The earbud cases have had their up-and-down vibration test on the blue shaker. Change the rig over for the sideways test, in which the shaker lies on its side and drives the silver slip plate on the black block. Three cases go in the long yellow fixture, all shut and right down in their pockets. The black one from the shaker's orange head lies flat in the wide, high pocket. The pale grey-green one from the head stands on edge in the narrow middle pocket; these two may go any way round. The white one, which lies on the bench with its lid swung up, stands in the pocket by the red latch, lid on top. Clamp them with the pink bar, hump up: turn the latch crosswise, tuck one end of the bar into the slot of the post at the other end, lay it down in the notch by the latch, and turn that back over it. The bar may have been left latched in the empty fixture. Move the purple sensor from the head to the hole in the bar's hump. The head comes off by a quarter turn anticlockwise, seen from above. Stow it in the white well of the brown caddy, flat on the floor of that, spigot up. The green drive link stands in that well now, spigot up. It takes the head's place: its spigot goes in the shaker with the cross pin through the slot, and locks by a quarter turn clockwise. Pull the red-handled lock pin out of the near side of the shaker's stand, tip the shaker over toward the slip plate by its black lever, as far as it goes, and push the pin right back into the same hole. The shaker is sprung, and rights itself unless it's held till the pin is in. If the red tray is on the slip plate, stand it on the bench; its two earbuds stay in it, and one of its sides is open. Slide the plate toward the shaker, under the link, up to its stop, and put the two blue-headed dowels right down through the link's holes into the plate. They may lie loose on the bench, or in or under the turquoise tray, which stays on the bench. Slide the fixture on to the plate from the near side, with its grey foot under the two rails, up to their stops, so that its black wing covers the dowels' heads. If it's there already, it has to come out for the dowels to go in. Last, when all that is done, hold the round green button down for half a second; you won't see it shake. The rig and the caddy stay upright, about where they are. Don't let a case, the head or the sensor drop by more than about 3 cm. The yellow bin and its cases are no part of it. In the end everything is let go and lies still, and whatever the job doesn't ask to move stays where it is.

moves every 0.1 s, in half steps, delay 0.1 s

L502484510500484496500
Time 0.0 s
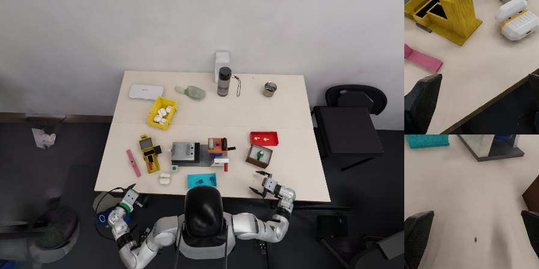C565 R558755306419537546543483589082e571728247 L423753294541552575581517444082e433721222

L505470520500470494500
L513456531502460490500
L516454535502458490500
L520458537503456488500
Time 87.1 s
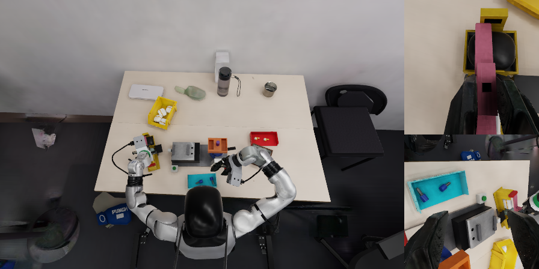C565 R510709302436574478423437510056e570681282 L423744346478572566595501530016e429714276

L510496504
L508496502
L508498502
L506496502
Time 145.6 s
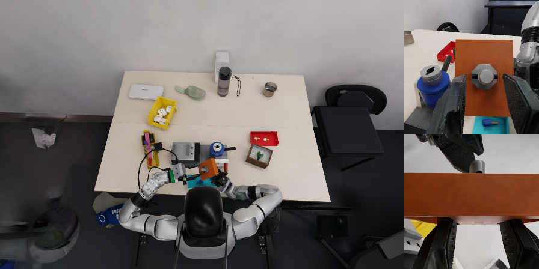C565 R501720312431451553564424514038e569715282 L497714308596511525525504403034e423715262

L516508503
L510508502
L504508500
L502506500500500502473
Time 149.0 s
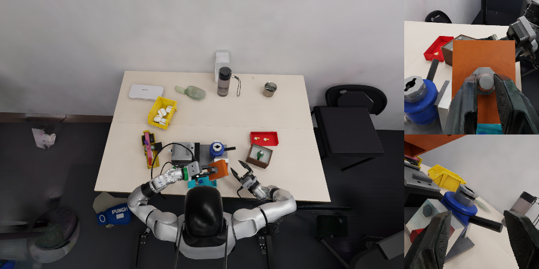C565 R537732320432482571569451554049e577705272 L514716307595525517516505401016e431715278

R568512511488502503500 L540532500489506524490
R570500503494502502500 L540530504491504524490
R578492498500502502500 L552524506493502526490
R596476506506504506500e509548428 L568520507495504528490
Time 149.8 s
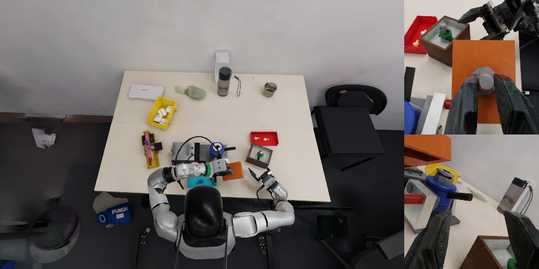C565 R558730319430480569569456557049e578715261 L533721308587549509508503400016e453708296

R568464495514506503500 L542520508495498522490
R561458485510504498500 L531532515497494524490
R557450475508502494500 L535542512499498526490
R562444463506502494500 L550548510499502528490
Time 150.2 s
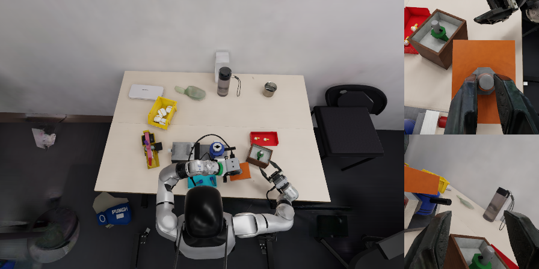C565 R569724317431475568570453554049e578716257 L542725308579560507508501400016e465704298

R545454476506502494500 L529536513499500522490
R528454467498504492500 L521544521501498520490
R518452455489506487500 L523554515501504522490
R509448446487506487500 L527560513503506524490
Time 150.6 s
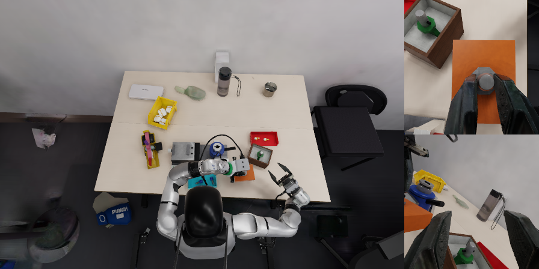C565 R575717309432482571569451554049e580710251 L548734308571570503505499400016e475701298

R504450466498504492500 L519544513503504518490
R497454476500504494500 L509540520503500516490
R497464480496506492500 L507536514503502514490
R495472480492504492500 L510532510503504512490
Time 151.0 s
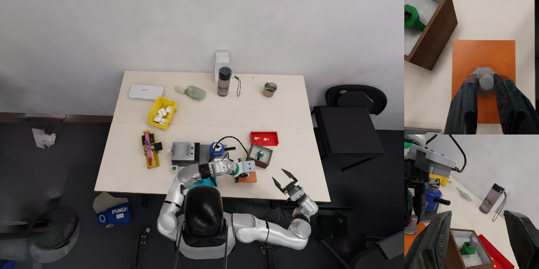C565 R575711302433490573568452556049e581699242 L552742308564577500502499400016e483701296

R495472486498504494500e493474468 L505528514506502510490
R499476488498504496500e492488466 L503522514506502510490
R495488488494500494500 L501518512504502508490
R496492490492502494500 L501514512504500508490
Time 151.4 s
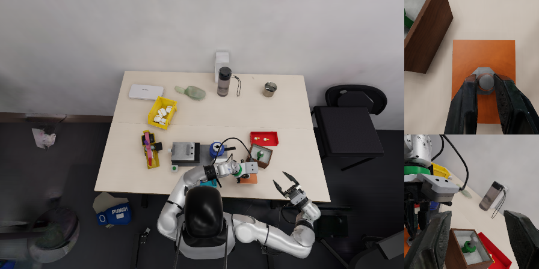C565 R574707300434492575568451555049e580693237 L554746309561579499500499400016e487701294

R500494490492502494500 L502514510504500508490
R501494488492504494500e491492474 L500514510506500508490
R502492490494504496500e491498474 L497512512506502508490
R502500492494502498500 L498508510504500506490
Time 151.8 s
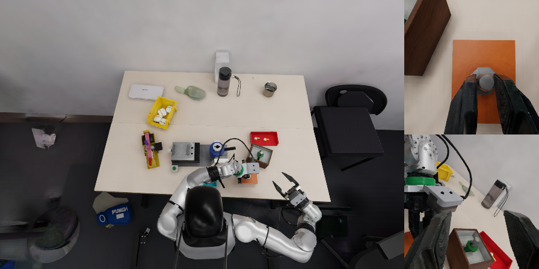C565 R573705298435496576567451555049e579691235 L555749309558581498499499400016e490701292

L496504510504500504490
R506504498 L496500508
R508506496 L494500508
R508504496 L494500510504498504490
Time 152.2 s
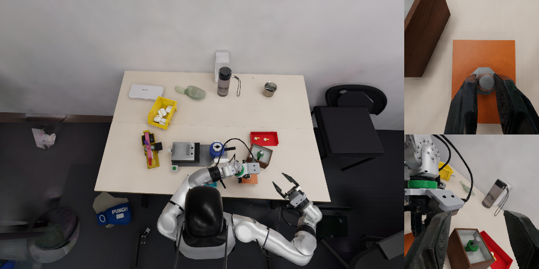C565 R572705298434497575566451557049e578691233 L555749309558581498499498400016e491701291

R506504498 L494500510
R506502500 L496500508
R504500500 L496502502
hold
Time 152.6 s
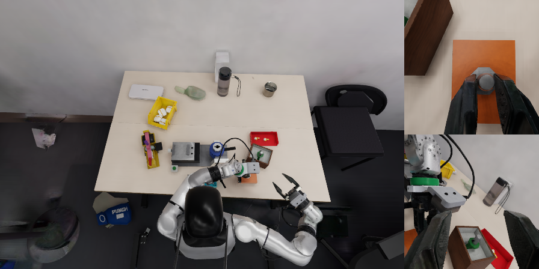C565 R573706297434498575566451557049e578691233 L555749310557582499499500400016e491700291

hold
hold
hold
hold
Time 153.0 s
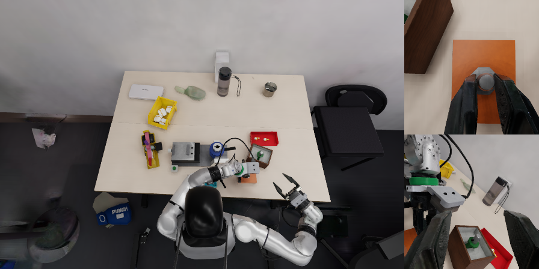C565 R573706297434498575567451557049e578691233 L554749310557583500499500400016e491701291

L500506502
L500512500
L500518500
L502518498
L502512500
L502512500
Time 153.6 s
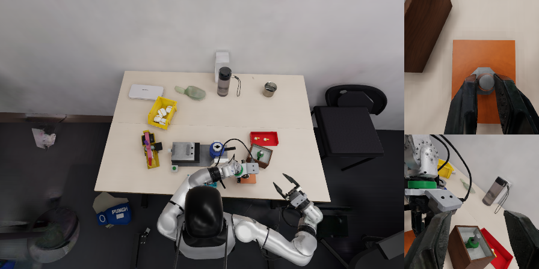C565 R573706297434498575567451557049e578691233 L554752310556583500499500400016e491702291

L502514498
L502512498
L502506498
L504504498
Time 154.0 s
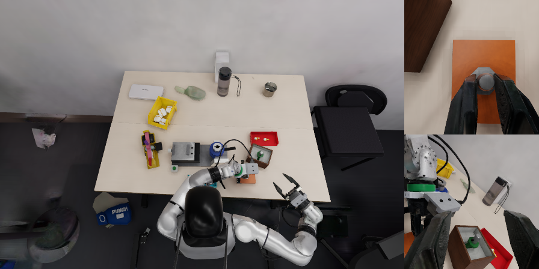C565 R573706297434498575567451557049e578691233 L554753311556583500499500400016e491703291

L502504498
hold
hold
hold
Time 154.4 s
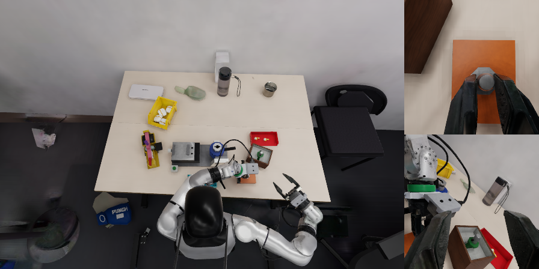C565 R573706297434498575567451557049e579691234 L554753310557582500499501400016e492703291

R501528514490502504500 L500502498498500500519
R501554526482502509500 L500502498498500500519
R501572532475502513500 L500502498498500500513
R500576538467502510500 L488482497
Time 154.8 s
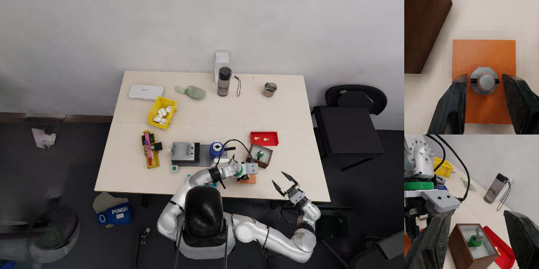C565 R573711302435498576570459558049e580693237 L554754310557582499499500400033e490703292

R502576546464504506500 L474462499
R502568544466504504500 L472454495
R504564548466506502492 L489468485
R504564552462508500491 L501484486
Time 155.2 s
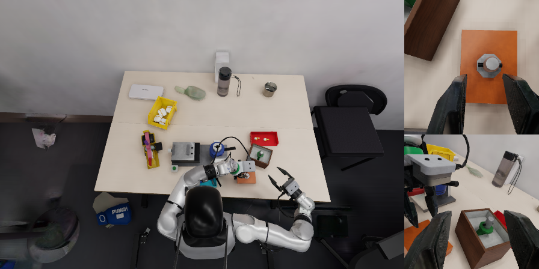C565 R574722310437509577573474563047e581696244 L550749311556583500500500400033e486701294

R502556546466506498495 L502492494
R504556546464508498493e503510530 L502492498
R506550550466508498494 L502492498
R504548550466506496500 L502492498
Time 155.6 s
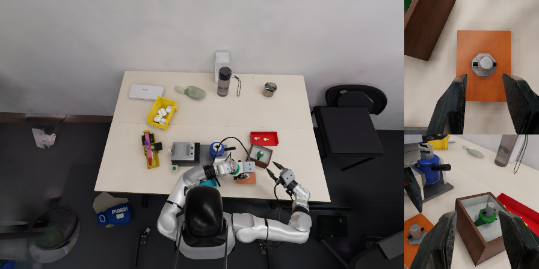C565 R573729320440522577576486563037e582697250 L550748311556583500499500400033e486701294

R505536526476504495500 L502494498
R505532518480504495500
R503524522484502495500
R503516530486502495500
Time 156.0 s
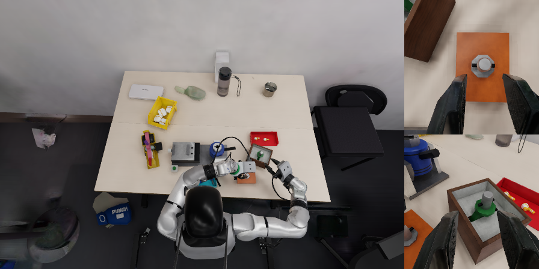C565 R574734326442531576578494562036e582699254 L550748311557582499499499400033e486700294

R505520520484502495500
R503516516486502495500
R503512514490500496500
R503508516492500496500
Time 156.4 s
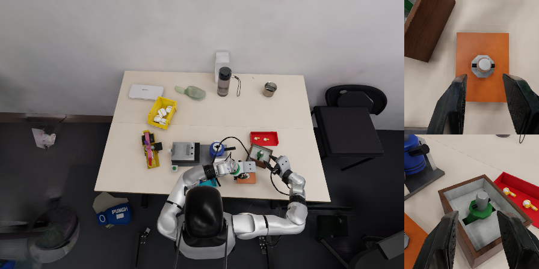C565 R574737329443537574579499561036e581701257 L550747311557582499499500400033e486700295

R503506516492500496500
R501508514492500496500
R502504510494500496500
R502500506
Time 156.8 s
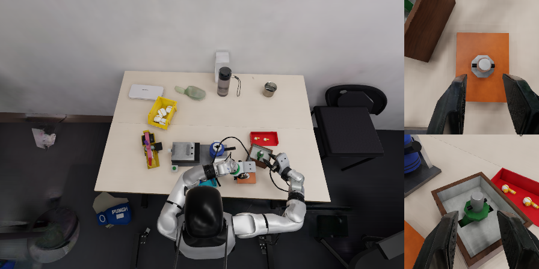C565 R574739332444540573580502560036e581702259 L550747311557582499499500400033e486700295

R502496504
R502492504
R500492504
R500492504
R500492504
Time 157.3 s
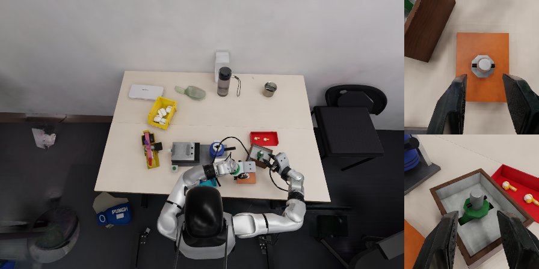C565 R574739332445541572580502560036e581703259 L550747311557582499499500400033e486700295

R500494504
R500496502
hold
hold
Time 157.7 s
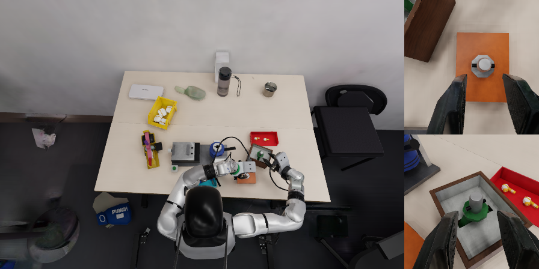C565 R574739332444541572579500561036e581702260 L550747311557582499499500400033e486700295

hold
R492504508
R485510515500498498500
R483512519
R485518513
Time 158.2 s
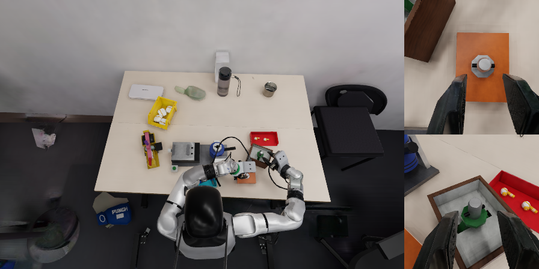C565 R572739335444540572578499562036e581703261 L550747311557582499499500400033e486700295

R490516510
R490514510498500500500
R487514511
R492510508
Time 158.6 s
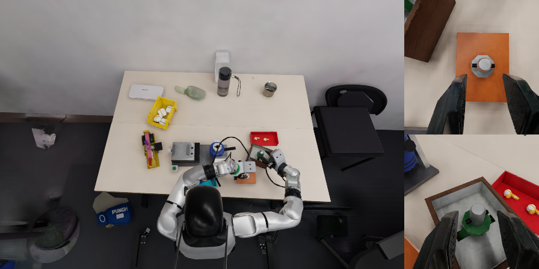C565 R570740337444541572578498562036e580705263 L550747311557582499499500400033e486700295

R494510506
R494510508
R494506508
R496506504
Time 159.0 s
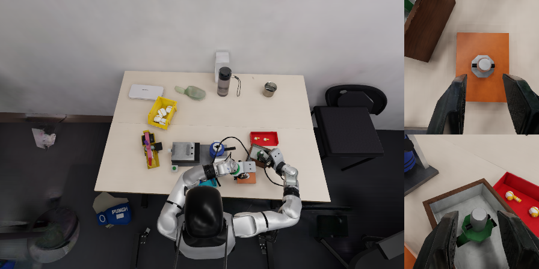C565 R569741338444541572578498562036e580706263 L550747311557582499499500400033e486700295

R498504500500500500470
R496504500500500500470
R496502500500500500484
R496502500500500500492
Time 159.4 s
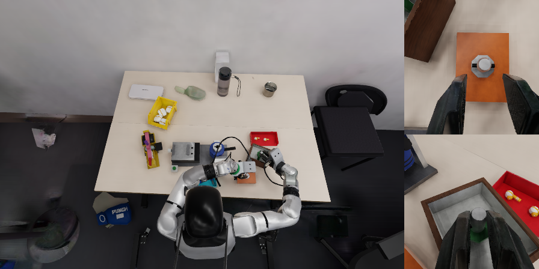C565 R569742338444542572579498562015e580706264 L550747311557582499499500400033e486700295

R496502500500500502492
R498502500500500502492
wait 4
R498484500 L482488499495498486500
R498466500 L466474498487494471500
